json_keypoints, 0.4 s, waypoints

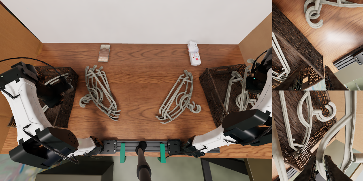R 255 -538 255, -21 -52 -83, -29 -78 56, 11. L 222 408 215, -1 0 -100, -65 -76 0, 31. Camera 61 31 791, 36 1 -93, 1 -100 -1
{"right": {"points": [280.4, -476.2, 354.3, 259.7, -526.2, 246.2, 250.8, -550.1, 263.3]}, "left": {"points": [223.1, 407.7, 335.2, 205.9, 388.6, 215.3, 238.7, 427.1, 215.2]}}

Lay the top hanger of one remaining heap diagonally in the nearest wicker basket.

{"right": {"points": [296.0, -514.2, 352.0, 261.6, -569.7, 250.8, 257.7, -585.4, 262.7]}, "left": {"points": [223.0, 407.6, 335.4, 205.6, 388.0, 215.5, 239.0, 427.6, 215.3]}}
